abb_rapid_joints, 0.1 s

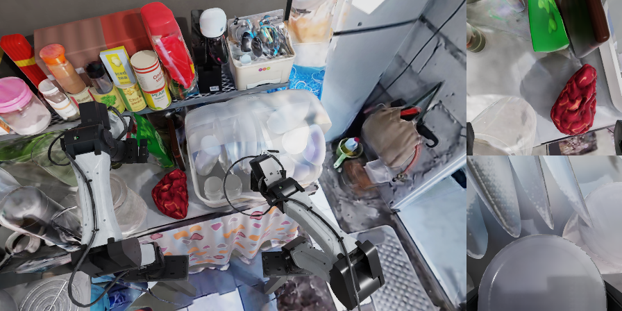R joints 29 59 41 -37 20 26, 264 -151 138, 64 -4 -76, -6 -100 1, 68. L joints 13 78 97 -85 7 12, 272 270 296, 43 -2 -90, -1 -100 2, 98. Camera -164 -29 980, 52 -1 -85, -3 -100 -1
T_ROB_R: MoveAbsJ [29.0,58.6,41.3,-37.2,20.4,25.5], vmax, fine, tool0;
T_ROB_R: g_MoveTo 67.7;
T_ROB_L: MoveAbsJ [12.9,77.6,97.1,-84.9,6.7,11.6], vmax, fine, tool0;
T_ROB_L: g_MoveTo 98.2;

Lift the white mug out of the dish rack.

T_ROB_R: MoveAbsJ [29.2,57.1,42.1,-39.2,20.7,25.7], vmax, fine, tool0;
T_ROB_R: g_MoveTo 26.3;
